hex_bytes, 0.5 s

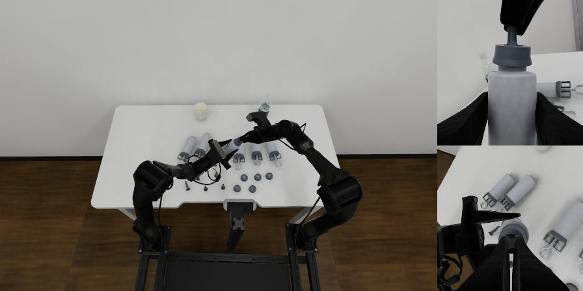R 103 820 501, -61 74 27, 75 44 49, 5. L 62 887 506, 79 10 61, 56 30 -77, 43. Camera 1079, 0 87 50, 100 0 0

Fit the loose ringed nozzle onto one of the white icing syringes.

83683C7FD800800800FFF8017FB80180A7FE7EFABF
